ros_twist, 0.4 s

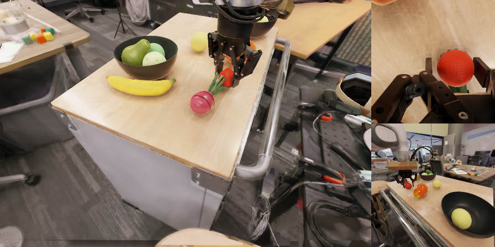R 454 57 22, -2 0 -100, -86 51 2, 56. Camera 389 460 294, 27 -60 -75, -92 -40 -1

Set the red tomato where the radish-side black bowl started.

twist: {linear: {x: 0.000, y: -0.010, z: 0.016}, angular: {x: 0.01, y: 0.00, z: -0.01}}
gripper: {position: 0.002}
